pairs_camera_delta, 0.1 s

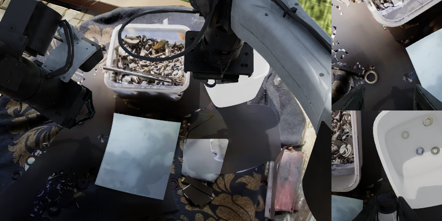R 76 -57 734, -3 34 94, 100 7 1, 21. L -147 -9 734, 33 23 92, 80 45 -40, 49. Camera 699, -1 -51 -86

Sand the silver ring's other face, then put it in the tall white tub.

R: position x=+20 y=-30 z=-9 rotation rx=+4.0 ry=-4.1 rz=-10.3 grip=-6 | L: position x=-6 y=-13 z=+9 rotation rx=-3.5 ry=-10.3 rz=-8.5 grip=+1
